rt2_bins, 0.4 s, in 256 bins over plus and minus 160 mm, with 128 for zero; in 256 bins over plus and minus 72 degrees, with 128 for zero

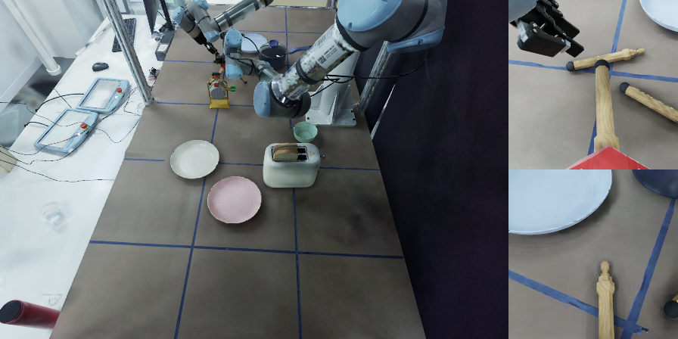R 654 -408 71, -54 -23 -81, -39 92 0, 40. L 556 -184 139, 20 -57 -79, -98 -20 -10, 65. Camera 371 1121 1008, 1 -57 -82, -100 -4 1

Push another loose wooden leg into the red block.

0 102 116 100 124 137 127 140 128 128 128 128 128 128 185
